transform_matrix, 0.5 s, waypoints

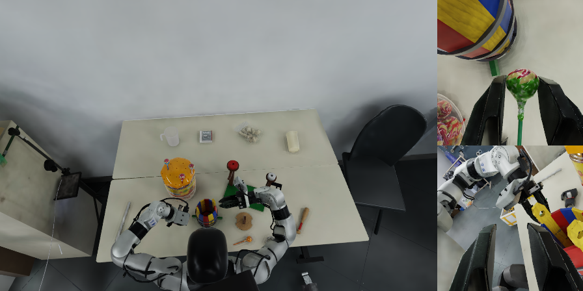R 247 -46 245, -9 98 -16, 76 -4 -65, 25. L 237 114 88, -3 -54 -84, -91 36 -20, 25. Camera -106 -13 1159, 57 -3 -82, -5 -100 0
right matrix: 0.645 0.759 -0.087 0.247 0.177 -0.037 0.983 -0.046 0.743 -0.650 -0.159 0.245; gripper: 0.025
left matrix: -0.417 -0.908 -0.029 0.237 -0.756 0.365 -0.544 0.114 0.505 -0.205 -0.838 0.088; gripper: 0.025

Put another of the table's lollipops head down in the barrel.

right matrix: 0.653 0.751 -0.100 0.246 0.183 -0.029 0.983 -0.047 0.735 -0.660 -0.157 0.245
left matrix: -0.838 -0.525 0.148 0.174 -0.485 0.594 -0.642 0.076 0.249 -0.609 -0.753 0.155; gripper: 0.000
